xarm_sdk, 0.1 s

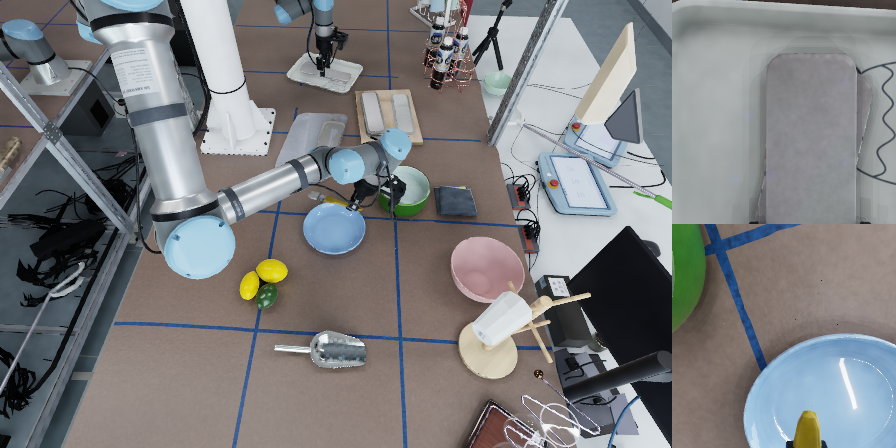R 444 -434 111, -32 11 -94, -33 -94 0, 17. L 307 391 25, 0 0 -100, -29 -96 0, 68. Camera 431 -1119 1007, -3 56 -83, 100 5 0
right.set_servo_cartesian([444.3, -434.4, 110.6, 179.9, 19.5, -19.2])
right.set_gripper_position(168)
left.set_servo_cartesian([307.0, 390.8, 24.8, 179.9, 0.0, -16.6])
left.set_gripper_position(664)

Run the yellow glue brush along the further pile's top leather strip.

right.set_servo_cartesian([442.5, -486.9, 76.5, 179.9, 19.5, -25.3])
right.set_gripper_position(59)
left.set_servo_cartesian([307.0, 389.8, 20.8, 179.8, -0.1, -16.6])
left.set_gripper_position(663)
